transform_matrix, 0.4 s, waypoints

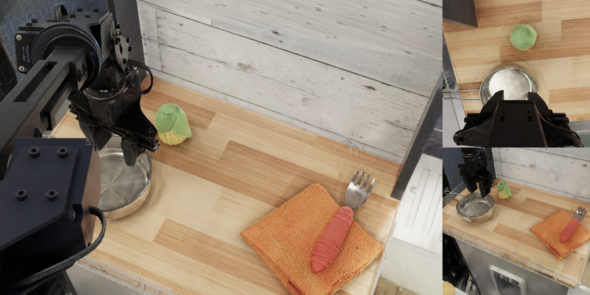R 289 129 70, 1 0 -100, -9 -100 0, 34. Camera 0 -118 600, 51 24 -83, 42 -91 0
matrix: 0.996 -0.088 0.014 0.289 -0.088 -0.996 0.001 0.129 0.014 -0.002 -1.000 0.070; gripper: 0.034

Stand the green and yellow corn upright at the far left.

matrix: 0.996 -0.088 0.013 0.280 -0.088 -0.996 0.002 0.134 0.012 -0.003 -1.000 0.059; gripper: 0.033
